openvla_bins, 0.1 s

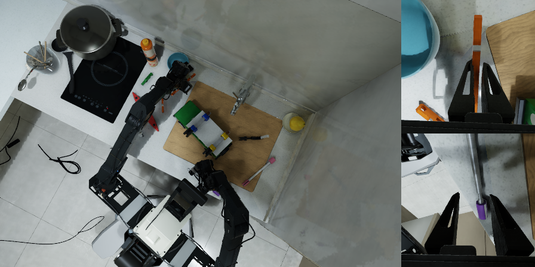R 32 248 1382, -4 24 97, 79 -58 18, 34. L -69 -259 1446, 34 -21 92, 68 72 -8, 8. Camera 1458, 1 -16 -99

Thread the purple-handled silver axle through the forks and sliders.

129 129 128 124 127 141 94 128 128 128 128 128 128 0
